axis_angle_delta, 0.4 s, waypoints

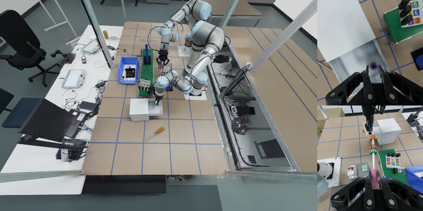R 397 284 265, 7 49 -87, 99 -14 0, 20. L 436 623 153, 8 -3 -100, -38 -92 -1, 35. Camera 461 1142 1032, -4 -49 -87, -100 0 5

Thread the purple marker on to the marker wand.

right position: 0.0 0.0 0.0; gripper: 0.0
left position: 0.0 -0.1 -1.1; rotation: -0.66 0.74 0.15 0.2; gripper: 3.5
